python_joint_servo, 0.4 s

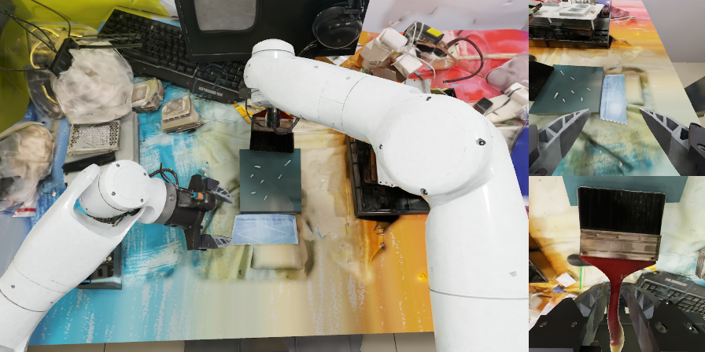R joints -168 88 134 -58 -9 -22 41, 619 -28 114, 44 -4 -90, 6 100 -2, 26. L joints 71 -35 -59 -117 -10 34 -69, 315 81 107, -1 -64 -76, -100 1 0, 78. Camera 129 10 804, 38 -1 -93, -3 -100 0
right.servo_j([-2.932, 1.543, 2.341, -1.015, -0.153, -0.385, 0.708])
right.gripper.move(0.026)
left.servo_j([1.242, -0.608, -1.029, -2.042, -0.178, 0.594, -1.199])
left.gripper.move(0.078)

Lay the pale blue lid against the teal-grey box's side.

right.servo_j([-2.852, 1.536, 2.268, -1.232, -0.082, -0.231, 0.690])
right.gripper.move(0.000)
left.servo_j([1.314, -0.386, -1.255, -2.041, -0.363, 0.483, -1.295])
left.gripper.move(0.079)
